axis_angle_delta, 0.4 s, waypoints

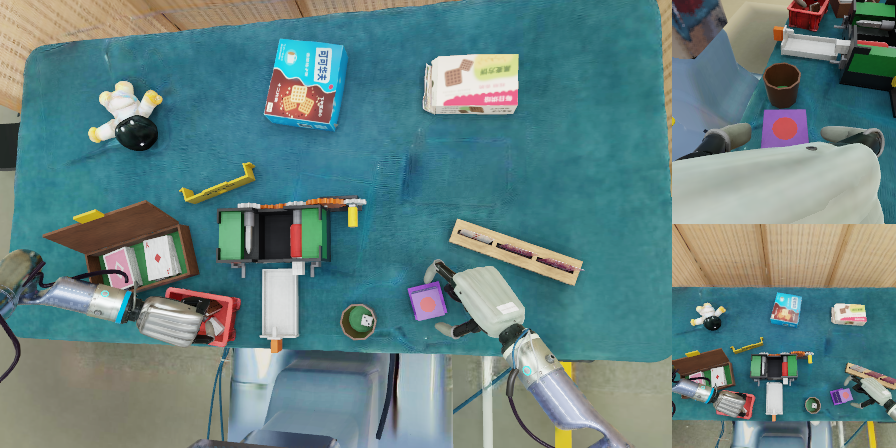R 287 -275 127, -22 79 -57, 97 26 -1, 66, tips -9 89 128, -19 149 140, -25 92 89, -46 87 89, -60 89 72. L 243 197 52, -17 16 -97, -53 -85 -5, 39, tips 26 93 115, 48 135 134, 43 85 81, 56 87 66, 71 88 55. Camera 342 -253 906, 10 19 -98, 1 -98 -19

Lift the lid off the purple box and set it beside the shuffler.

right position: 0.0 -0.1 -2.4; rotation: -0.31 0.13 0.94 1.0; gripper: 6.4; thumb: 0.0 -0.1 0.1; index: 0.0 0.0 0.0; middle: 0.0 0.0 0.0
left position: 0.4 1.3 5.2; rotation: 0.01 -0.13 0.99 5.5; gripper: 4.6; thumb: 0.0 0.0 0.0; index: 0.0 0.0 0.0
